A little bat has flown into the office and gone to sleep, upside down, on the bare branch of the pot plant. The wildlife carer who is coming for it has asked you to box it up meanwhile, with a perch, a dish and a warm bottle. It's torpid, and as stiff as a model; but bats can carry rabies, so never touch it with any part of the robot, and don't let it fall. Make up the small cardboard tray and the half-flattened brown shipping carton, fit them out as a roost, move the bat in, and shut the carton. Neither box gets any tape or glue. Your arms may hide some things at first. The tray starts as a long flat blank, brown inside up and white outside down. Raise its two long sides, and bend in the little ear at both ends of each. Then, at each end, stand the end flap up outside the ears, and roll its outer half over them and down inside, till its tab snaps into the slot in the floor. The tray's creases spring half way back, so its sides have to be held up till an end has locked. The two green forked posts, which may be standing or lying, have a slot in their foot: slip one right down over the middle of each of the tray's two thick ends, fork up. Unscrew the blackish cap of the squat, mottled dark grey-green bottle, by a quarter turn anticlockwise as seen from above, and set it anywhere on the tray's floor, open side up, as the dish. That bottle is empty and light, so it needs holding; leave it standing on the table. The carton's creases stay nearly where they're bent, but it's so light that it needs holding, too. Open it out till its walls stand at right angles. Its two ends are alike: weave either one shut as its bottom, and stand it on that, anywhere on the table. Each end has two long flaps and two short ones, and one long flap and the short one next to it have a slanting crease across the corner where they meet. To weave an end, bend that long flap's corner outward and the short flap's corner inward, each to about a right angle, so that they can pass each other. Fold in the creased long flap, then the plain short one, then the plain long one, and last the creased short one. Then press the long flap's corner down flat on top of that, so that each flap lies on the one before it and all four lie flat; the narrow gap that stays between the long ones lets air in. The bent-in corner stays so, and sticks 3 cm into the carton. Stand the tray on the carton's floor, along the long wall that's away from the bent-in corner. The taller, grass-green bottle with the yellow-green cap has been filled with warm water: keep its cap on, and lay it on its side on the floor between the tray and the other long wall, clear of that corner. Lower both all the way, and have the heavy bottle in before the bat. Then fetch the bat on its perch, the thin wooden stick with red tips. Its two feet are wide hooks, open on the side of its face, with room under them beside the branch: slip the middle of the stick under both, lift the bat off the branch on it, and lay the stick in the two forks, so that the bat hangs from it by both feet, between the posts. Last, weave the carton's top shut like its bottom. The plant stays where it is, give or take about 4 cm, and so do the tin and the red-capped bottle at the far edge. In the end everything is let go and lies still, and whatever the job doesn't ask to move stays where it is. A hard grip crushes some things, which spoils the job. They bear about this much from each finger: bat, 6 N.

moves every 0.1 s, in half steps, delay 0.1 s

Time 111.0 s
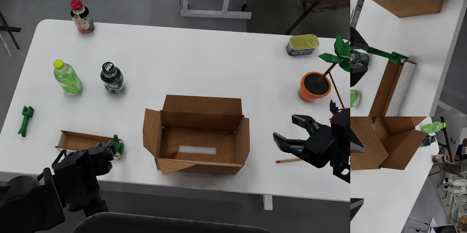C567 R568673312443550565575500566065e613623193 L451692306509578561405525482026e375611241

L398504523487428451506
L400502523487428451506
L400500525488428453506
L406498527490432457500
L442496519496458474500
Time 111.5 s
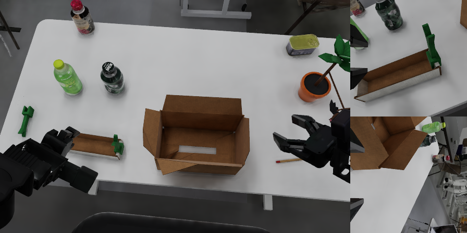C567 R568673312443550565575500566065e613623193 L427692312508582557458554427032e369600236

L444494521496460476500
L455500514494466478500
L436494526496458476500
L457498516496466478500
L430492528496454476505
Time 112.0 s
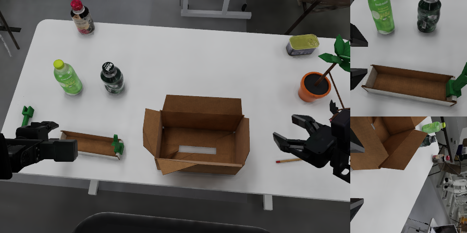C567 R568673312443550565575500566065e613623193 L414692315507584555501555416033e367592236

L418498528492434459505
L391492542494422458506
L391492540494422458500
L395502540494422458500
L395510538494420460500
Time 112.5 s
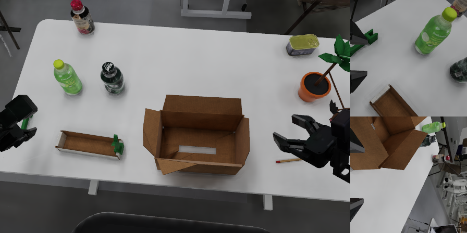C567 R568673312443550565575500566065e613623193 L393693322506586551568534435040e366586237

L428546529494420460500
L456576520494420458500
L484590518495440466500
L490582527498458478500e534610501
L502546522499478488500e524574498
